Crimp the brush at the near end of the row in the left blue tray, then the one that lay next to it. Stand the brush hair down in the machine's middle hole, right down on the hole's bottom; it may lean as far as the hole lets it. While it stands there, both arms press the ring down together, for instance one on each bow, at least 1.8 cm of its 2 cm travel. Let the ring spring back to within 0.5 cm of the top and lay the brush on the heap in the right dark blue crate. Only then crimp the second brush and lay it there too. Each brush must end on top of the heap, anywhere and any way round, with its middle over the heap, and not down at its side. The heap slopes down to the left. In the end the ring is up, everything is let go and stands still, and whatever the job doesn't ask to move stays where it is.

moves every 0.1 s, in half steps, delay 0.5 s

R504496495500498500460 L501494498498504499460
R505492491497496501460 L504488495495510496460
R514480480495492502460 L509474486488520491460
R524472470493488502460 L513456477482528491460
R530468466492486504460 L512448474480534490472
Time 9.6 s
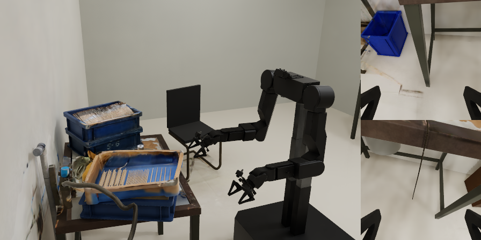C520 R517738762418554481468483593099e626714806 L566740633425555463463512592099e678715668

R530464466494486504467 L510448480481536489487
R529464468494486504486 L510444478481534489500
R530462466492486504500 L505436476480534490500
R528464470492486504500 L502436477479536492500
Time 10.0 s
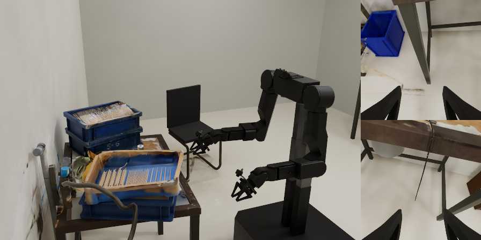C520 R519735759418553477465485592041e627714806 L567739633424557469473517595042e680713664

R529464468494486504500 L504440478479534492500
R528466470494486504500 L508444478480534490500
R529464468492486504500 L507444481481536489500
R530464471494486504500 L507444475479534488500
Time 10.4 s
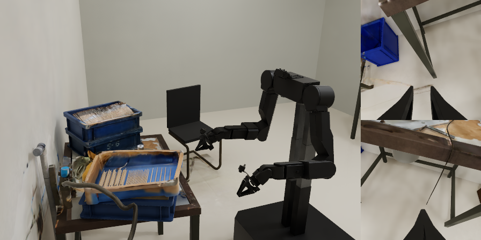C520 R524729752420550467456488589000e629715807 L571731630424562481499528596020e684706649

R530464471494486504500 L506444477481534489500
R528466470494486504500 L508448478481534489500
R528466470494484504500 L512452474481534489500
R528466470493484502500 L510452472481532489500
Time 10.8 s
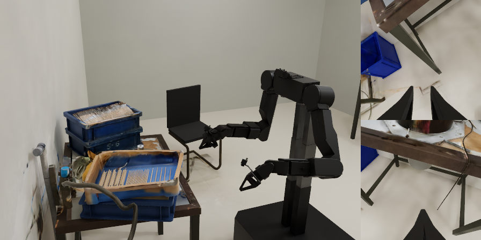C520 R530722744423546455446492584000e631715808 L573721626427568494529539588020e685695633

R529466473495486502500 L511454470481530487500
R528464472494486504500 L510452474483532487500
R529464468494486504500 L510454472481532487500
R526464469494486504500 L512454468481530487500
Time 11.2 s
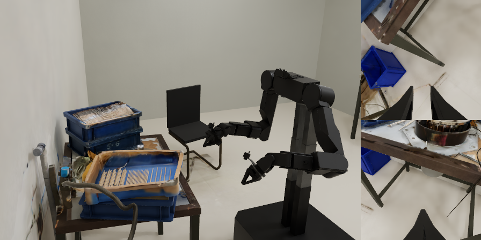C520 R535716738427543447439494579000e631715808 L575712624431572503550545574020e683685623

R528462465492484504500 L512454468481530487500
R528462465492486504500 L513454466481530487500
R526458465492486505500 L512452468481530489500e480420469
R525454462492484505500 L513452471483530489500e481416470
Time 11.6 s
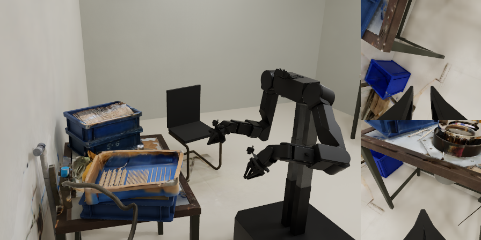C520 R542709731433539437431496572000e631715808 L577703621441580511573547550020e679671613

R525454462492484505500 L521452467478530485500
R525454462492486505500 L514444480485526484500
R527456463490486505500 L512438485488524481500e473384479
R521460465490488503500 L513434477491512479500e477362483
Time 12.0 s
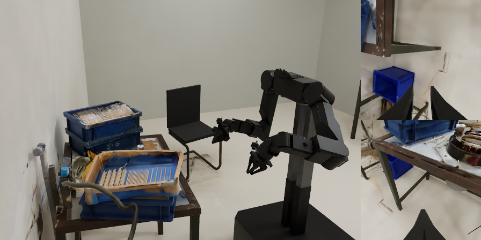C520 R547704725439536430424498565000e630715808 L579695619450585514585545528020e674661609

R517466472493490502500 L519444466489500477500
R514470473492492504500 L516464468494496481500
R510474478492494504500 L515474478497496484500
R509480482494496500500 L511478483498496489500
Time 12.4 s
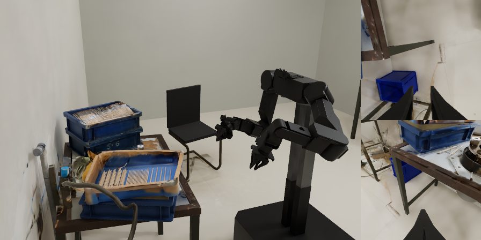C520 R552698719445532423418498557000e628714807 L582687615463591516593537504020e669646604

R506480483494496500500 L508480484499496491500
R508480484493496502500 L507484488499496491500
R507482486495496502500 L505484491499498491500
R507482486 L501482492498498493500
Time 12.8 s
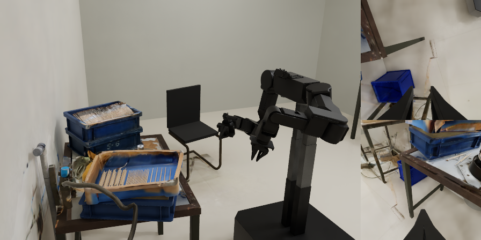C520 R555694715450530419415498552000e626714806 L583676613475596513597525498020e664625603

R506480485494498500500 L500484494498500493500
R506480485494496500500 L502484494500498494500
R505482487496498500500 L501488492
R502486490 L499494497
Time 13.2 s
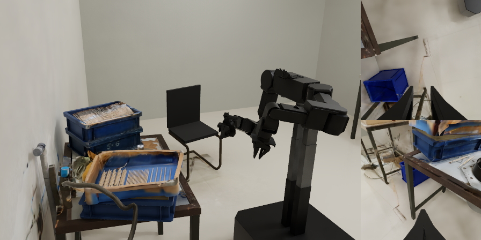C520 R556693713451529417414499550000e626714805 L585673611481597513598519500020e662616604

R501488492
R501490492
R500490494
R500490494
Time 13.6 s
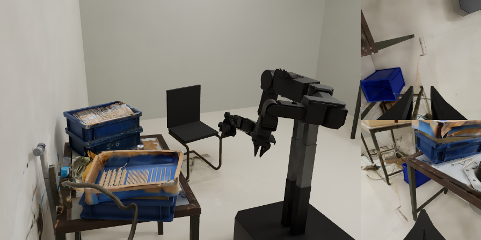C520 R557692712453528416413499549000e626714804 L586670610485598512599515500020e661610605

R500490494 L498496499
R500494496
R501496498
hold
hold
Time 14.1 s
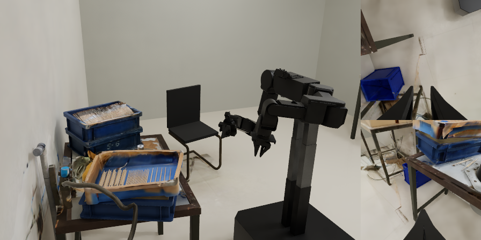C520 R558691712453528416413499549000e625714804 L586670610486598511599515500020e660609605

hold
B504498500
B509496499
B513494499
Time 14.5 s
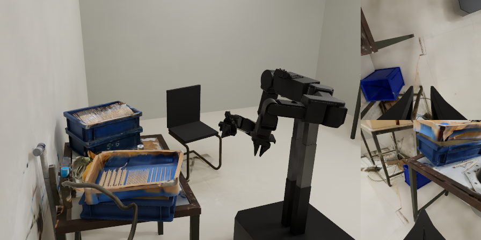C520 R558690711453527416412499548000e625715803 L585670610485598512599515500020e660609605

B517492498
B519491498
B519491498
B519491498
B519491498
B519491498
B519491498
B520490498
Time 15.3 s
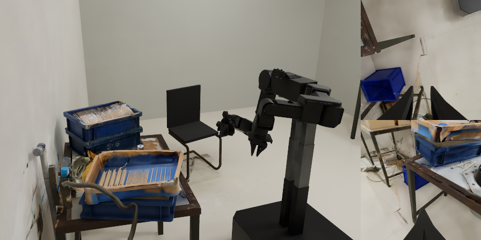C520 R554690711453526416413499549000e621715803 L581670610485598512599515500020e656609605

B520490498
B520490498
B520490498
B519491498
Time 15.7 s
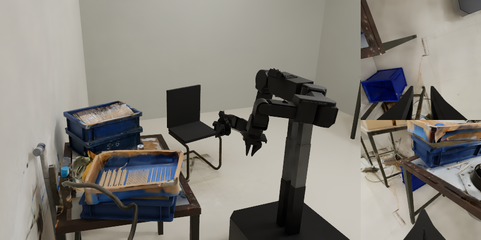C520 R548690712453526416413499549000e616715804 L575670611486598512599515500020e650609606

B519491498
B519491498
B519491498
B519491498
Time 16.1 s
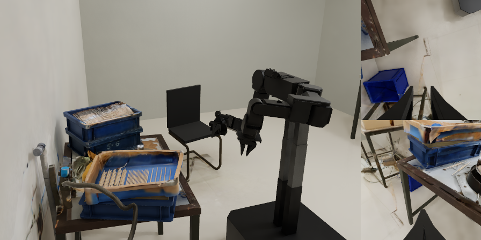C520 R543690713452526416413499549000e612715804 L570670611486598512599515500020e645609606

B519490498
B519490498
B519490498
B519491498
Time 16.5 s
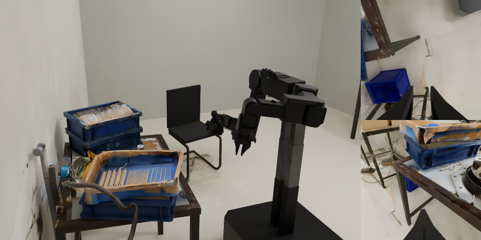C520 R538690713452526416413499550000e607715805 L565670612486598512599515499020e639609606

B519491498
B519491498
B520491498
B520490498
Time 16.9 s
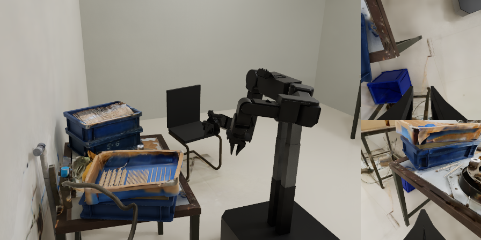C520 R533690714452526416413499550000e602715805 L559670613486598512599515499020e634609607

B520490498
B520490497
B519491497
B519491498
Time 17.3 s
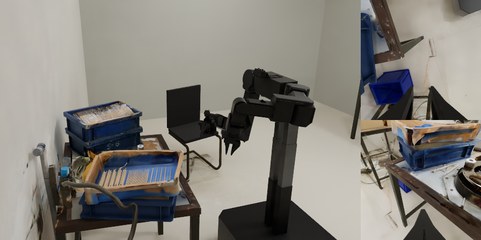C520 R528690715451526417414499550000e597715806 L554670614486598512599515498020e628609607

B519491498
B519491498
B519491498
B519490498
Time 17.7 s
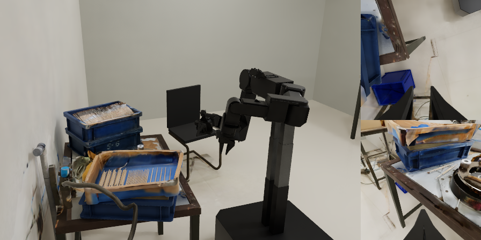C520 R523690716451526417414499551000e592715807 L548670615486598512599515498020e622609608

B519490498
B519490498
B520491498
B520491498
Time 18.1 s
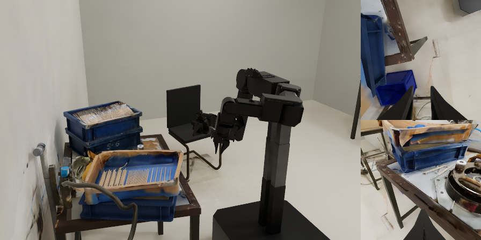C520 R518690717451526417414499551000e588715807 L542670615486598512599515498020e617609608

B520491498
B519491498
B519490498
B519490498
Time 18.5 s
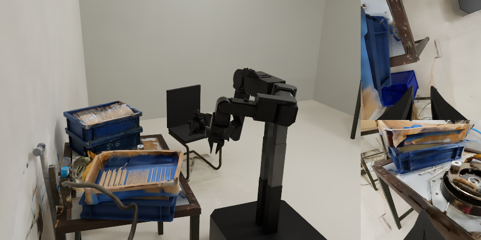C520 R513690718450526417414499551000e583715808 L537670616486598512599515497020e611609609

B519490498
B519491497
B519491497
B520491498
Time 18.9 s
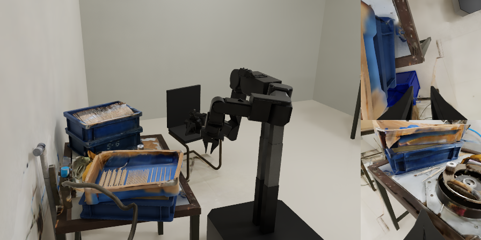C520 R507690719450526417414499552000e578715809 L531670617486598512599515497020e605609610

B520491498
B520491498
B519490498
B519490498
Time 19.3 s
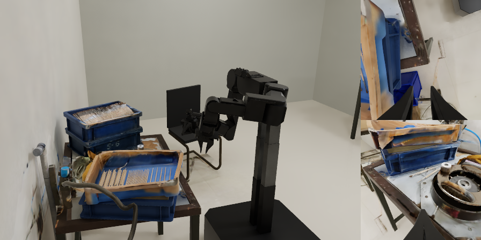C520 R502690720450526418415499552000e573715810 L525670618486598512599515496020e599609610

B519490498
B519491498
B519491498
B519491498
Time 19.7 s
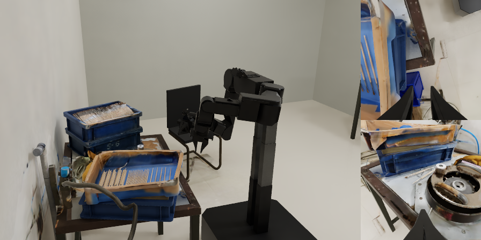C520 R497690721449526418415499552000e568715810 L520670619486598512599515496020e594609611

B519491498
B520491498
B520491498
B520491498
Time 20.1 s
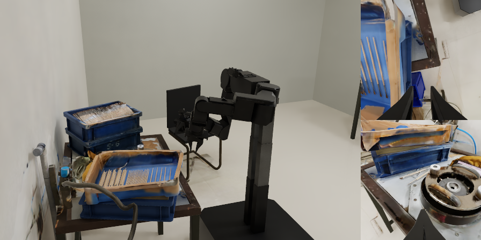C520 R492690722449526418415499553000e564715811 L514670620486598513599515495020e589609612

B519490498
B519490498
B519490498
B519491498
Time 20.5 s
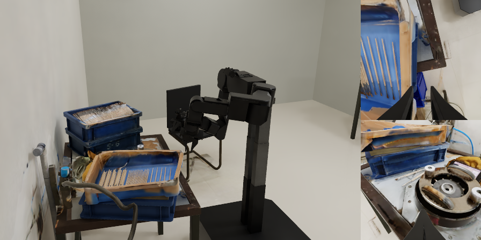C520 R487690723449526418415499553000e559715812 L509670621486598513599515495020e583609612

B519491498
B519491498
B519491498
B520491498
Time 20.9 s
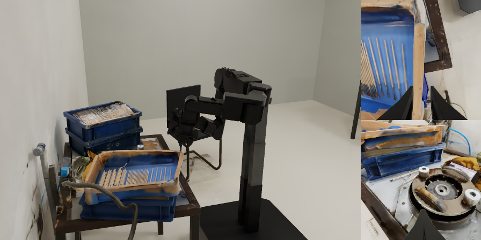C520 R482690724448526419415499553000e554715813 L503670622486598513599515495020e577609613

B520491498
B520490498
B520490498
B519490497
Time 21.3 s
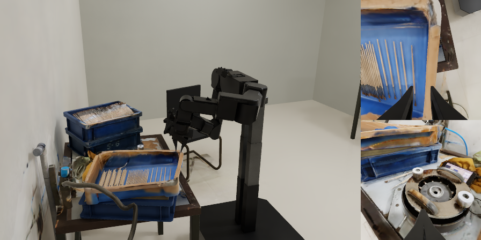C520 R477690726448526419416499554000e549715813 L498670623486598513599515494020e572609614

B519491497
B515493498
B510495499
B506497500
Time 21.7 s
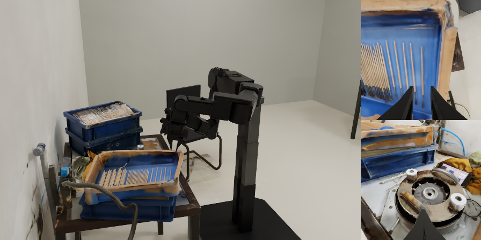C520 R471690727448526419416499554000e545715814 L492670624486598513599515494020e566609614

hold
hold
hold
hold
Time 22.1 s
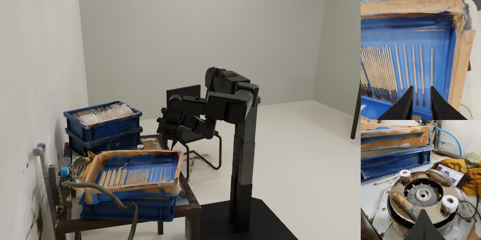C520 R467690728447526419416499555000e540715815 L487670625486598513599515493020e561609615

L504512501500500494500
L506524500500500487500
L511550499498498479500
L516566496498498472500
L515554498500498477500
L512560495498496479500
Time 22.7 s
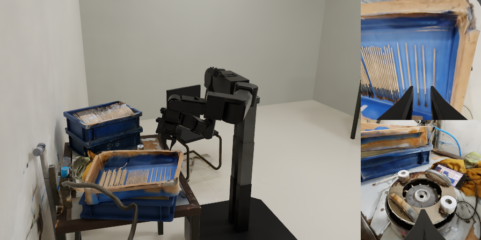C520 R466690728447526419416499555000e539715815 L486670625487598513599514493020e559609616

L513568500502496480500e455500520
L514572502502498480500e452498521
L516554496498498485500
L503534497500498494500
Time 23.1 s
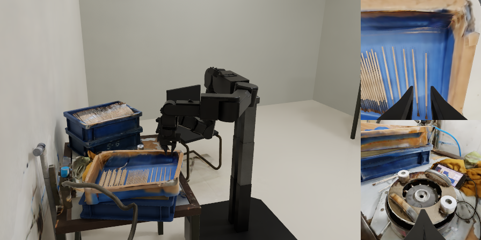C520 R466690728447526419416499555000e539715815 L488678625500599512600501493020e553608618

L504534501502498494500
L508540502500500492500e475502514
L508534500500498494500e480496513
L509520498
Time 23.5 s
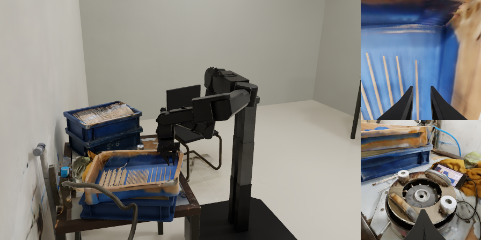C520 R466690728447526419416499555000e539715815 L490689625512599511599488494020e545608621

L497508495
L498512499
L502518501
L504518501
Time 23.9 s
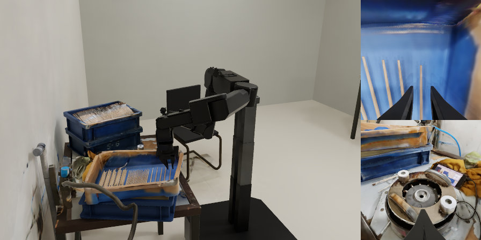C520 R466690728447526419416499555000e539715815 L491696625516598511599484495020e542609623

L505520504
L508520502
L508518502
L508516502
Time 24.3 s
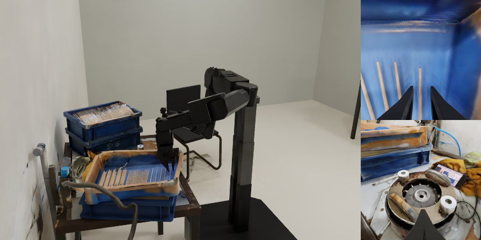C520 R466690728447526419416499555000e539715815 L490696625514598511599486495020e540609623

L508516502
L508516502
L508516502
L508512502
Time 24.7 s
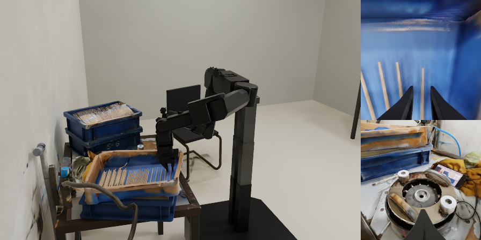C520 R466690728447526419416499555000e539715815 L489697625514599511599487495020e540609624

L508512502
L508512502
L508512502
L508512502
L508512502
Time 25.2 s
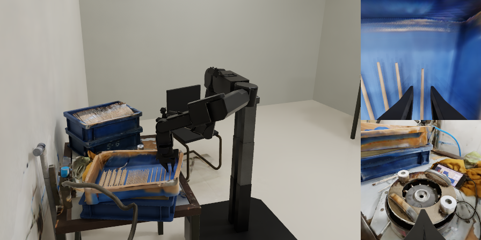C520 R466690728447526419416499555000e539715815 L489697625514598511599487496020e540609624

L508512502
L508512502
L508512502
L508512502
L508512502501500496480
L508512502501500496480
L512510501501500496492
L512510501
L512508501
L513508500
L513494500
L511480499
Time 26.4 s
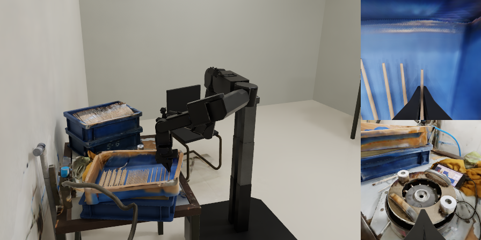C520 R466690728447526419416499555000e539715815 L488698625513599511599488496003e540609624

L507448498503500505498
L499418498504502516498
L491400495508500531498
L493404494512498539498
L498426501511500532498
